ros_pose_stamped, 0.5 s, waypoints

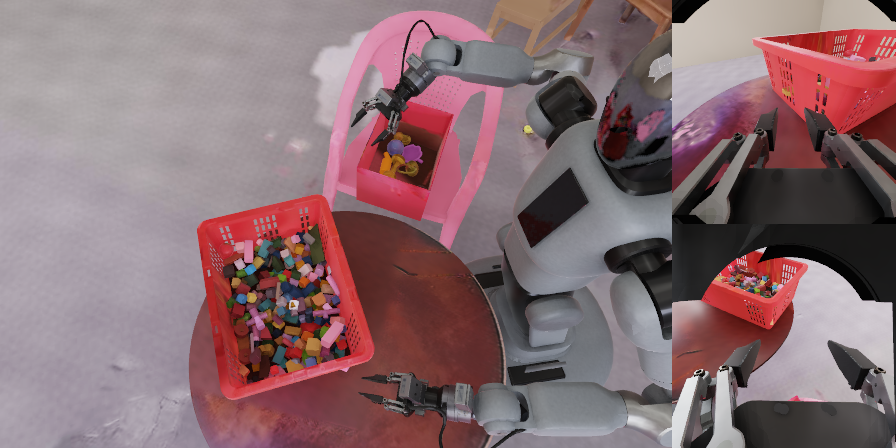R 371 -439 243, 77 42 -49, 52 -85 9, 84. L 477 207 116, 89 -36 -27, -38 -93 -1, 35. Camera 580 425 1229, -8 -51 -86, -99 15 0
right_pose: {position: {x: 0.3713, y: -0.4388, z: 0.2431}, orientation: {x: -0.825, y: -0.255, z: -0.494, w: 0.099}}
right_gripper: {position: 0.0837}
left_pose: {position: {x: 0.4769, y: 0.2073, z: 0.1157}, orientation: {x: 0.783, y: -0.156, z: 0.591, w: 0.114}}
left_gripper: {position: 0.0345}

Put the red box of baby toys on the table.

right_pose: {position: {x: 0.3189, y: -0.5648, z: 0.1542}, orientation: {x: -0.845, y: -0.388, z: -0.349, w: 0.117}}
right_gripper: {position: 0.0670}
left_pose: {position: {x: 0.5540, y: 0.2090, z: 0.0927}, orientation: {x: 0.775, y: -0.219, z: 0.573, w: 0.155}}
left_gripper: {position: 0.0130}
